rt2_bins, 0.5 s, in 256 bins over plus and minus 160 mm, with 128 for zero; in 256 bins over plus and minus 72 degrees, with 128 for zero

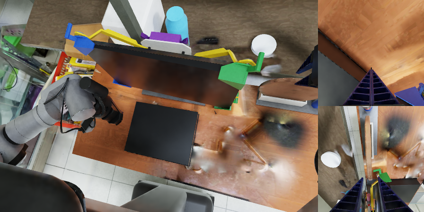R 456 -404 220, 1 18 -98, -100 6 0, 33. L 308 170 65, 3 -3 -100, 66 75 0, 3. Camera 179 -173 854, 22 23 -95, 18 -96 -20

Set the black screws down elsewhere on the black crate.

0 128 127 129 128 128 128 172 122 98 151 123 122 92 255
